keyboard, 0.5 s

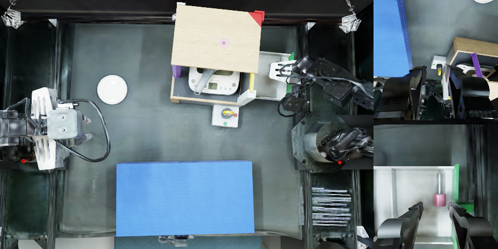R 332 778 235, 1 97 25, 100 1 -9, 41. L -211 554 33, 49 87 6, -12 0 99, 25. Camera 848, 2 100 8, 100 -2 0

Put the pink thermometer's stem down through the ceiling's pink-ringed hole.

R> d1 f21 x1
